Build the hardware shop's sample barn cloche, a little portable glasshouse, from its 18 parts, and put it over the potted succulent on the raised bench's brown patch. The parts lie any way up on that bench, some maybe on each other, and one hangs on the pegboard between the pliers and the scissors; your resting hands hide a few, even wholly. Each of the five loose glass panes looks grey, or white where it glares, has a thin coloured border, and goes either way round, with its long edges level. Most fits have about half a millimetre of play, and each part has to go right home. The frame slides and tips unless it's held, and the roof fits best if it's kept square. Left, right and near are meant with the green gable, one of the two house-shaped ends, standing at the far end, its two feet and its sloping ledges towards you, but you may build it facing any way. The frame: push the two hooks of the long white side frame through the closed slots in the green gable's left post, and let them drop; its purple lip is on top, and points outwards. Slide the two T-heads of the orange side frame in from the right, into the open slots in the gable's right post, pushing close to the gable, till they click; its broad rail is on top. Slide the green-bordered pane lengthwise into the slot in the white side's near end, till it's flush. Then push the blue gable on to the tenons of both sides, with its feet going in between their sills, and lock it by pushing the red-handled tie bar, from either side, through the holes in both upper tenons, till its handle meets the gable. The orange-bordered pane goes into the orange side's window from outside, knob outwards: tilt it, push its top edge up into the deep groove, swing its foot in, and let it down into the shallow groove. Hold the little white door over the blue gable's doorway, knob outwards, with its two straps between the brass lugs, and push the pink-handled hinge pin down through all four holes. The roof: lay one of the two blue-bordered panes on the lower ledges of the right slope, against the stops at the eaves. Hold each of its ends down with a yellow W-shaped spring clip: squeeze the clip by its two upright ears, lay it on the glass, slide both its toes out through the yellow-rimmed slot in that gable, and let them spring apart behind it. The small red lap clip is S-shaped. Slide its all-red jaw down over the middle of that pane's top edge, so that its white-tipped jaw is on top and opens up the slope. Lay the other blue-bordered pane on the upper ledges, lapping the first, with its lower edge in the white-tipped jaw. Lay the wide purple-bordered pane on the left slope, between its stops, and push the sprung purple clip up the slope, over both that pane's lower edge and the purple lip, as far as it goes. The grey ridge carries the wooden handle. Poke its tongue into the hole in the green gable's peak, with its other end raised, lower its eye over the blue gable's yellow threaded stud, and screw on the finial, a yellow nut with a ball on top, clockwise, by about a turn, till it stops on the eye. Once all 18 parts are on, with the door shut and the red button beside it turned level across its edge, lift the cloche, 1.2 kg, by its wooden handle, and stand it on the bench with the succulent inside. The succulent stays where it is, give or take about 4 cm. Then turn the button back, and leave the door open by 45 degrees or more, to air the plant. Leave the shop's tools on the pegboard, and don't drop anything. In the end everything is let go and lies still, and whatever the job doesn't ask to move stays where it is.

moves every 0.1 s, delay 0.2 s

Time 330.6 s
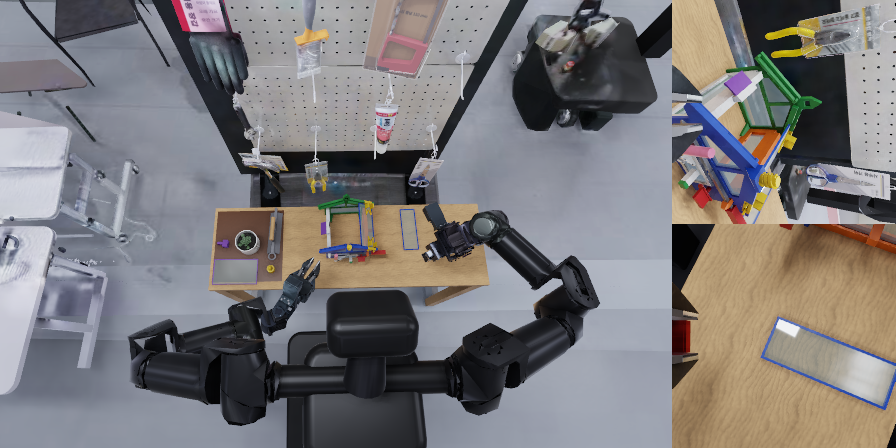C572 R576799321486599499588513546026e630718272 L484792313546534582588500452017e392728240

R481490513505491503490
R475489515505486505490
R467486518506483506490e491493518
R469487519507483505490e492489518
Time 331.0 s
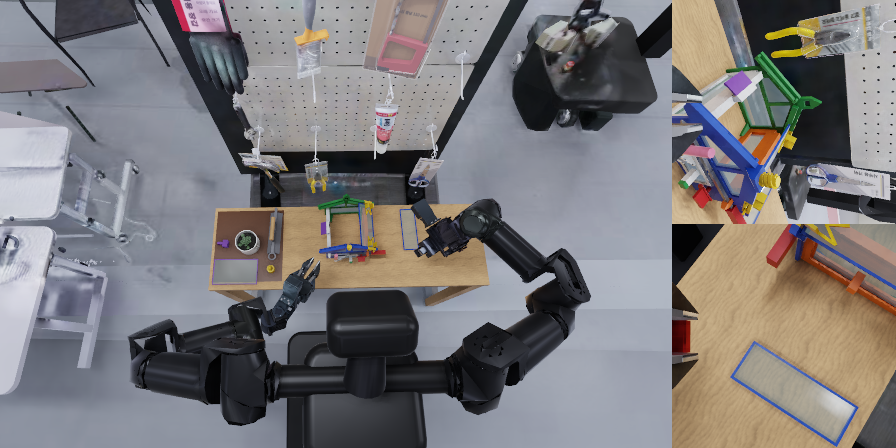C572 R564795326478597503575515564026e626718278 L484792313546534582588500452017e392728240

R470490517507482504490
R469490516506482505490
R468491515506483505490
R469492516507483505490
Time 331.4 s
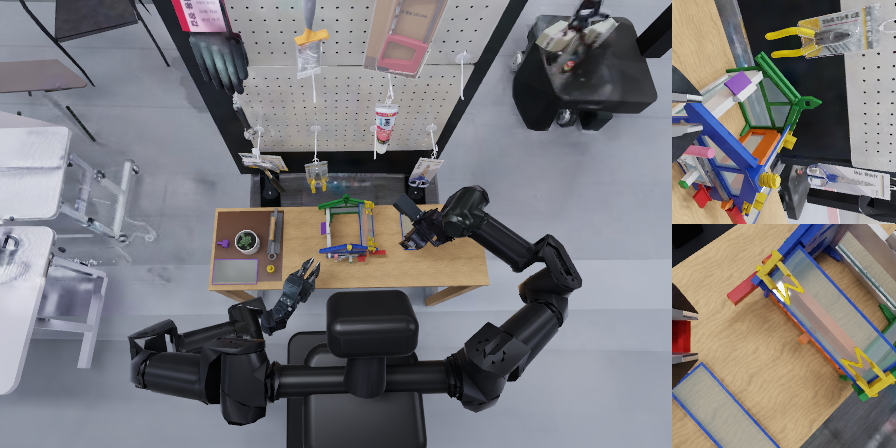C572 R553791332470595504557515581026e622717284 L484792313546534582588500452017e392728240

R469495515506483505490
R471496515506483505490
R470498515506483505490
R472500515506483504490
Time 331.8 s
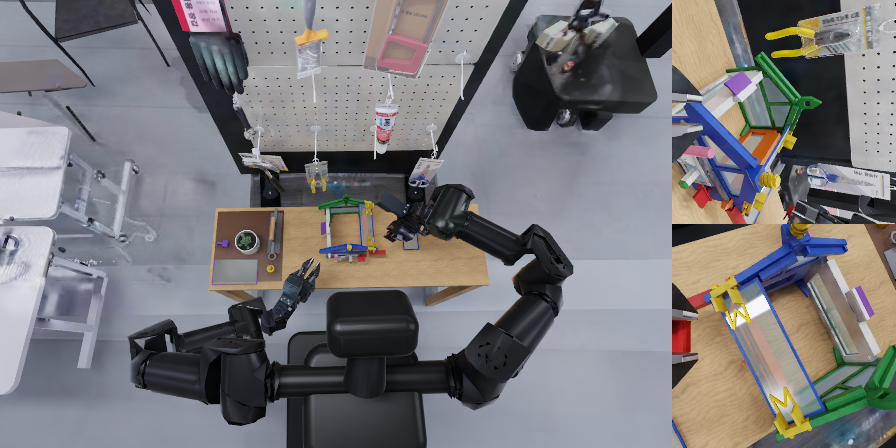C572 R539789338460592503534511594026e618715289 L484792313546534582588500452017e392728240

R471502515506483504490
R475503514505485504490
R485503509503491502490
R488503509503493501490
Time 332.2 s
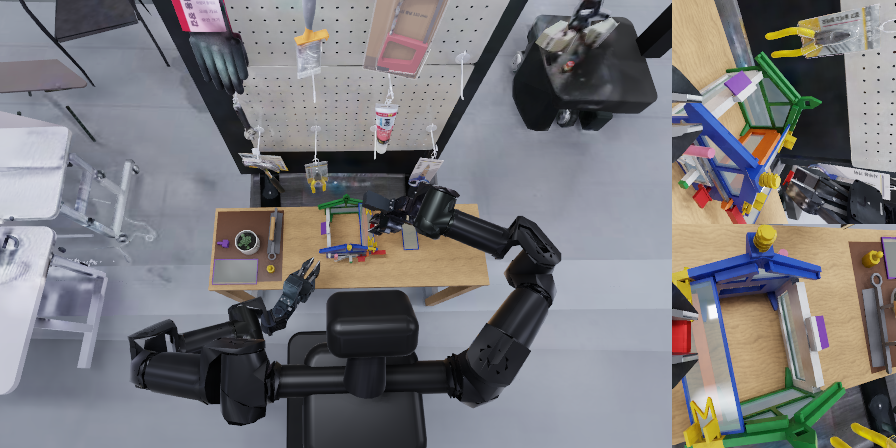C572 R527789343453588500509505599026e613714293 L484792313546534582588500452017e392728240

R486501509503492502490
R488501508503493502490
R492502507502495501490
R492503505501496501490
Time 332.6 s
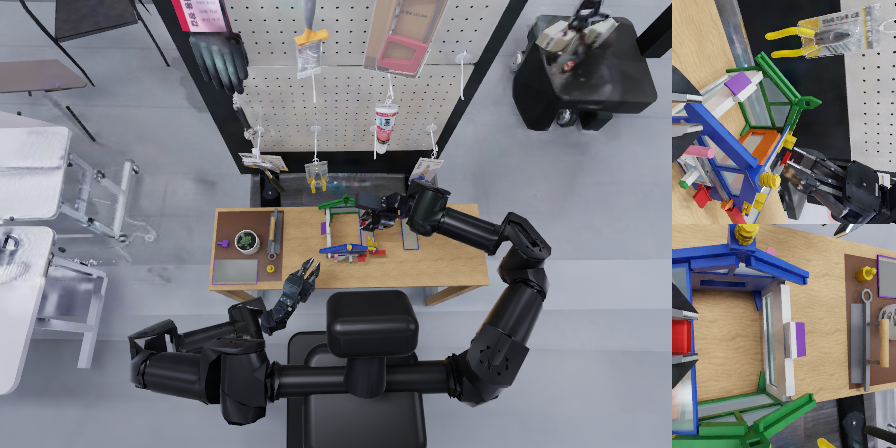C572 R522790346450587498498501600026e609714296 L484792313546534582588500452017e392728240

R495502504
R498503502
R497505501
R496506501
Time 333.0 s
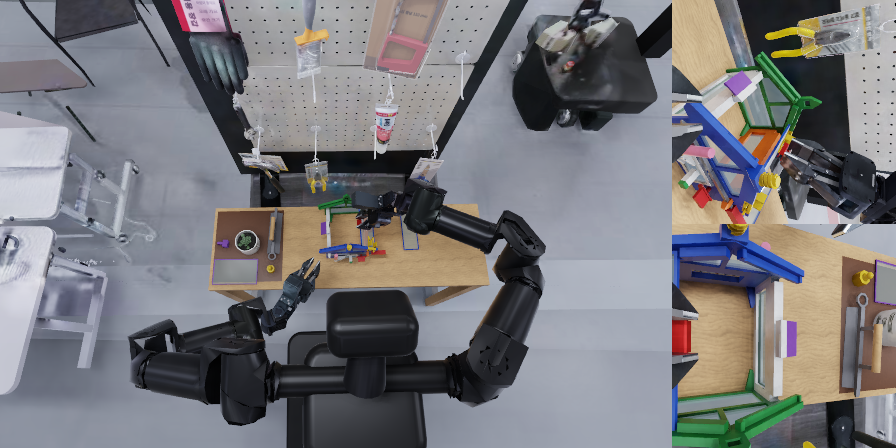C572 R519791347450586497495500600026e607715297 L484792313546534582588500452017e392728240

R496506501
R497505502
R498503501
hold
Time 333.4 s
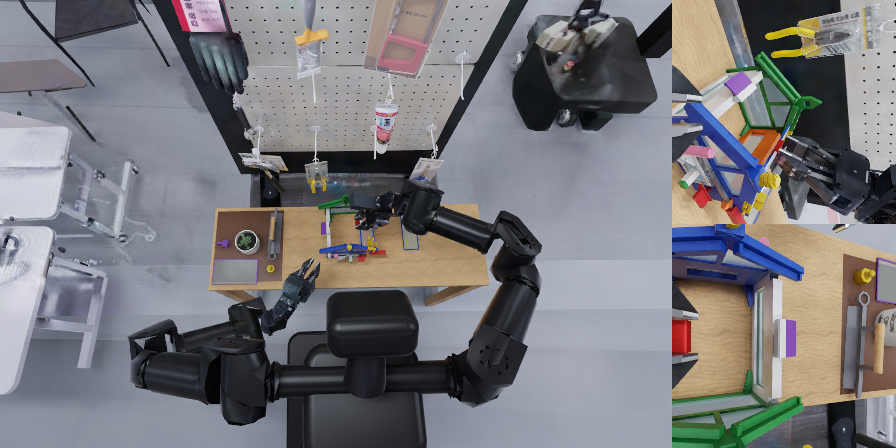C572 R518793347450586497495500600026e606716297 L484792313546534582588500452017e392728240

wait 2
R501502502501499500490
R503504502501499501490
R505505501
R507505501
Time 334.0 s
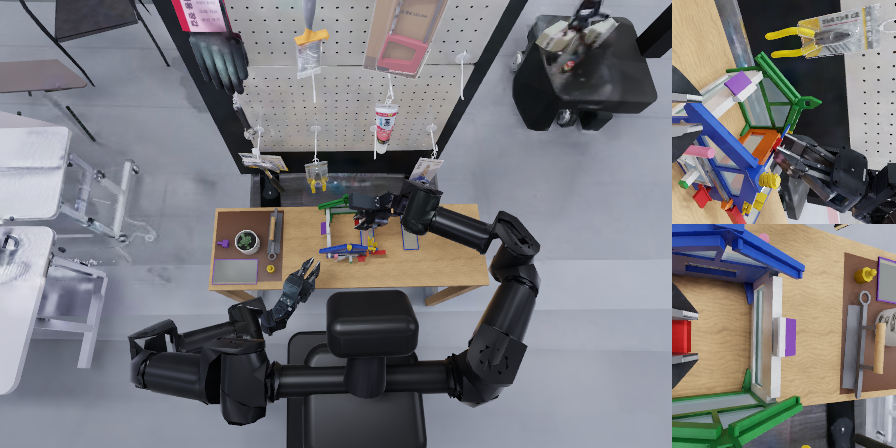C572 R517794347449586497493499600026e605717297 L484792313546534582588500452017e392728240

R507504501
R508505501
R509506500
R506504499
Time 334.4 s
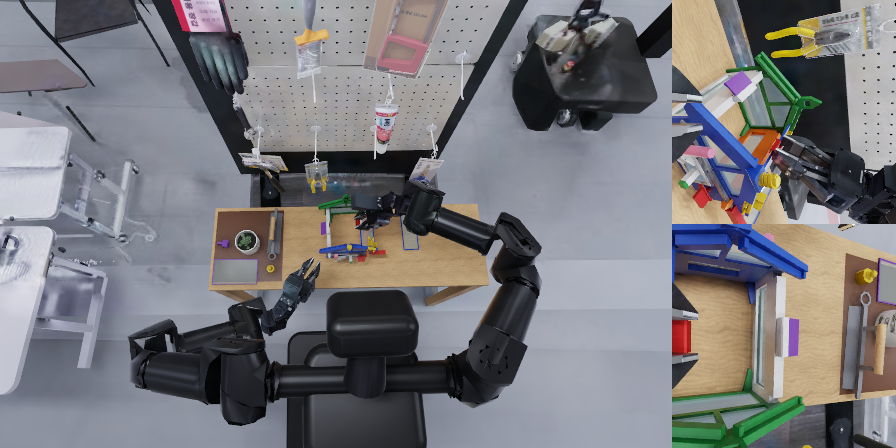C572 R520795348449586497494499600026e606717296 L484792313546534582588500452017e392728240

R505504499
R502502500
R501502499
R501502499
